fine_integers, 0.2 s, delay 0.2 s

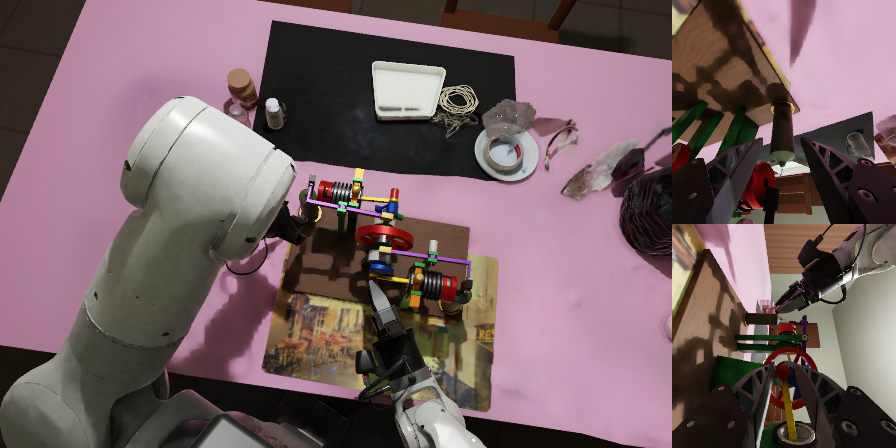R 327 17 130, 60 80 0, -1 0 100, 24. L 381 233 119, 56 -7 -83, 14 99 0, 46. Camera 152 -5 960, 28 17 -95, 53 -85 0
32741,1702,13034,6139,18443,18482,2365,38102,23336,11940,1755,25398,-485,4604

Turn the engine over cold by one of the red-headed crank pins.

29751,-2237,13968,6132,18510,18586,2319,38106,23317,11939,1761,25398,-486,4631
